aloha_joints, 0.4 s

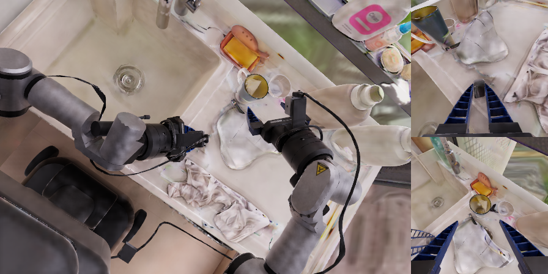R joints -48 -61 16 -75 92 -72 52, 545 -278 146, 46 48 -75, 72 -69 0, 98. L joints -54 16 -65 -102 -164 -64 -132, 375 -178 30, 49 -55 -68, -75 -67 -1, 26. Camera 245 -72 848, 18 -16 -97, 58 -78 24
[-0.942, 0.281, -1.139, -1.776, -2.862, -1.123, -2.306, 0.25, -0.834, -1.069, 0.282, -1.303, 1.602, -1.250, 0.908, 0.96]

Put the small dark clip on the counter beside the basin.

[-0.947, 0.284, -1.171, -1.746, -2.863, -1.087, -2.329, 0.45, -0.834, -1.069, 0.282, -1.303, 1.602, -1.250, 0.908, 0.96]
